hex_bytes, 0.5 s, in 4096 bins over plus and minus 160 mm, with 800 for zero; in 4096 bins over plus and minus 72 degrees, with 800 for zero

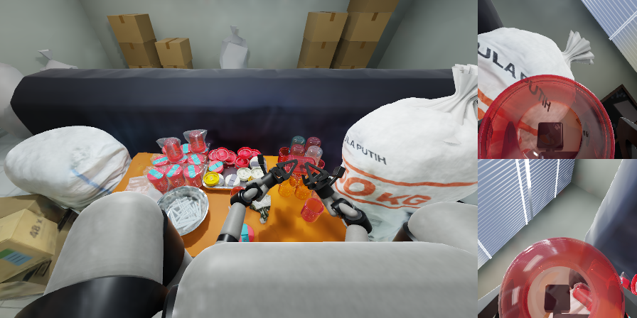R 256 466 435, -55 -44 71, 10 81 58, 69. L 207 461 442, 82 -41 40, -12 -80 -58, 90. Base. Camera 721, -1 70 72, 100 1 0

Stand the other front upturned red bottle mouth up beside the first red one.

7FF7E98058108038026697DC7D48398187F380565C800800800
